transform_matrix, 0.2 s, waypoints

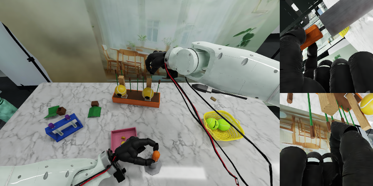R 630 -48 260, -5 64 -76, -100 -7 0, 0, tips 19 -139 188, 7 -147 181, -10 -130 105, 7 -131 92, 23 -123 99. L 285 -64 154, -39 -92 1, 92 -39 -1, 17, tips -17 128 205, -27 161 189, -21 130 100, -12 126 85, 11 123 92. Camera 170 -11 611, 68 0 -74, 0 -100 0
right matrix: 0.058 -0.997 -0.046 0.630 -0.762 -0.074 0.643 -0.048 -0.645 -0.002 -0.764 0.260; gripper: 0.000; thumb: 0.019 -0.139 0.188; index: 0.007 -0.147 0.181; middle: -0.010 -0.130 0.105; ring: 0.007 -0.131 0.092; little: 0.023 -0.123 0.099
left matrix: -0.012 0.919 -0.395 0.285 -0.003 -0.395 -0.919 -0.064 -1.000 -0.010 0.008 0.154; gripper: 0.017; thumb: -0.017 0.128 0.205; index: -0.027 0.161 0.189; middle: -0.021 0.130 0.100; ring: -0.012 0.126 0.085; little: 0.011 0.123 0.092

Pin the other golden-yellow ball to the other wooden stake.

right thumb: 0.019 -0.139 0.189
left matrix: -0.012 0.918 -0.396 0.285 -0.005 -0.396 -0.918 -0.065 -1.000 -0.009 0.010 0.147; gripper: 0.000; index: -0.027 0.162 0.189
